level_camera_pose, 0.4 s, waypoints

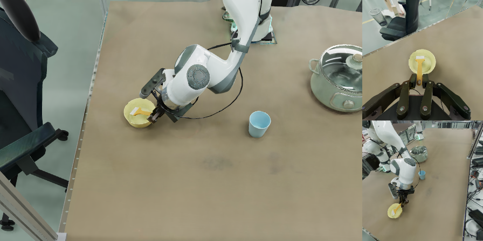R -90 1123 762, -40 88 25, 54 1 84, 17. Camera 1212, 1 84 55, 100 -1 0
R477781441460588525554501584017

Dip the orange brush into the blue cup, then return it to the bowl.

R479770443461588525554500584000
